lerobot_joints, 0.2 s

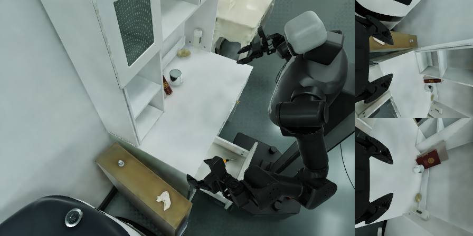R joints 19 -6 -28 -152 17 70 60, 375 -331 216, 78 23 -59, 27 -96 -3, 92. L joints 32 8 61 -140 1 46 -76, 271 453 224, 76 -29 -58, -35 -94 0, 92. Camera 160 805 1118, 28 -50 -82, -87 -49 0
{"right_j1.pos": 18.9, "right_j2.pos": -6.3, "right_j3.pos": -28.0, "right_j4.pos": -152.4, "right_j5.pos": 17.3, "right_j6.pos": 70.3, "right_j7.pos": 60.1, "right_grip.pos": 100, "left_j1.pos": 32.3, "left_j2.pos": 8.4, "left_j3.pos": 60.9, "left_j4.pos": -139.6, "left_j5.pos": 1.2, "left_j6.pos": 46.1, "left_j7.pos": -75.7, "left_grip.pos": 100}

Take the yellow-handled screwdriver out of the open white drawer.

{"right_j1.pos": 18.9, "right_j2.pos": -6.3, "right_j3.pos": -28.0, "right_j4.pos": -152.4, "right_j5.pos": 17.3, "right_j6.pos": 70.3, "right_j7.pos": 60.1, "right_grip.pos": 100, "left_j1.pos": 33.9, "left_j2.pos": 8.7, "left_j3.pos": 59.6, "left_j4.pos": -139.1, "left_j5.pos": 0.3, "left_j6.pos": 42.3, "left_j7.pos": -76.3, "left_grip.pos": 100}
